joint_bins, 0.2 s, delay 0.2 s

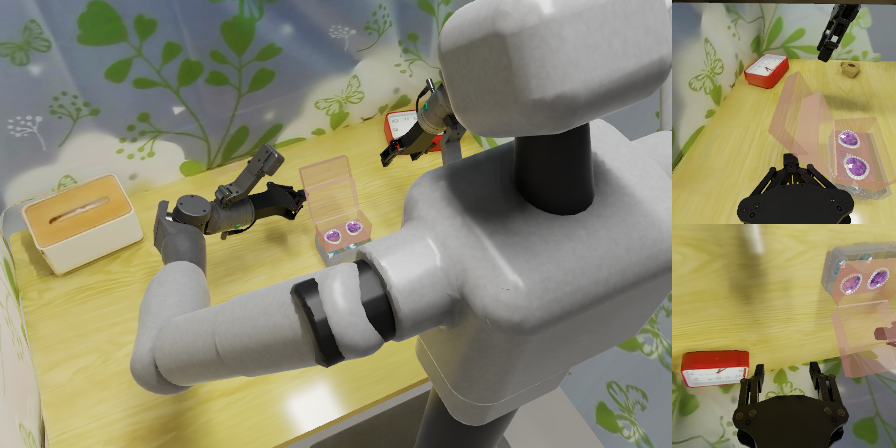R joints 91 43 -115 -106 -36 -8 47, 442 -117 151, 36 17 -92, 0 98 18, 59. L joints -35 36 54 -61 -34 -9 -55, 481 71 95, 19 -90 -38, -98 -21 0, 0. Camera -272 366 1043, 55 -27 -79, -43 -90 0

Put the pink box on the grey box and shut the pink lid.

128 127 128 129 129 128 128 210 137 142 125 103 124 135 135 0
